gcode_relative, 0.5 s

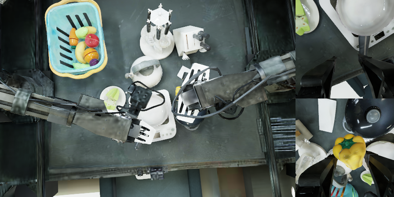R -50 -99 157, 17 -6 -98, -91 36 -18, 44. L -149 81 117, 0 1 -100, -45 -89 -1, 37. Camera -133 20 733, 12 -1 -99, -8 -100 0

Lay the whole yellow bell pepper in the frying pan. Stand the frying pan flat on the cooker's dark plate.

T1 G91 G1 X-31.5 Y94.8 Z-51.5 A-0.1 B0.0 C0.2 S0.0
T2 G91 G1 X26.6 Y68.0 Z15.8 A0.0 B0.0 C0.0 S37.6
